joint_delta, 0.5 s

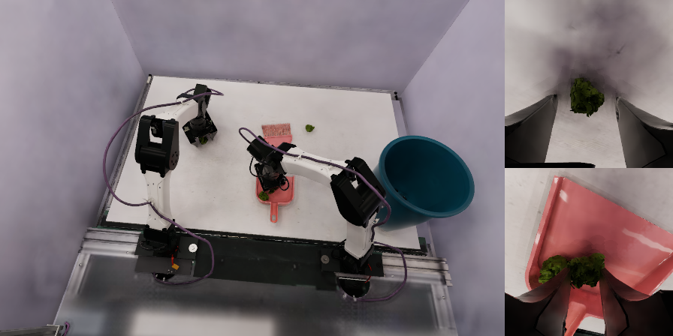R joints 50 111 76 -45 5 24, 235 -26 31, 19 9 -98, 43 -90 0, 27. L joints -8 125 93 -48 -9 -42, 429 257 16, 21 15 -97, 58 -81 0, 61. Camera -161 19 947, 46 3 -89, 8 -100 1

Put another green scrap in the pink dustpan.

R500500500500500500498 L500499501498497501475
